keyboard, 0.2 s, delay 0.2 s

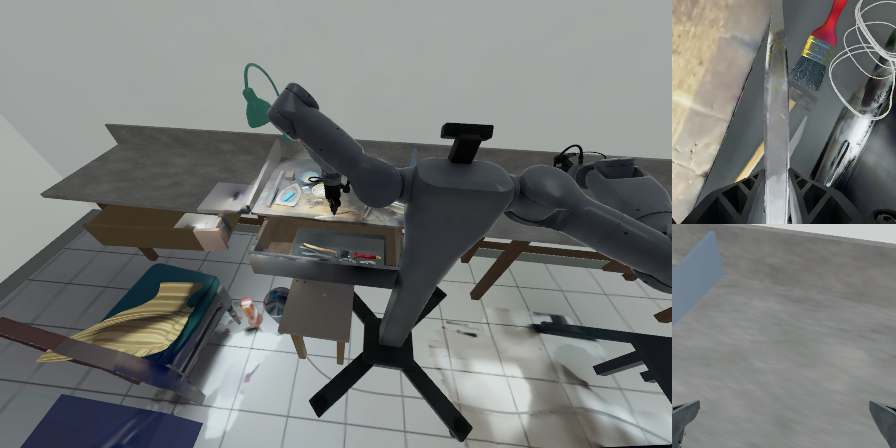R 753 549 790, -20 57 80, 97 2 23, 82. L -17 737 782, 2 99 -14, 29 -13 -95, 11. Camera 810, 0 72 70, 100 0 0

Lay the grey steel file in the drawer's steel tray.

L> a34 f24 s29 k1 e9 x11
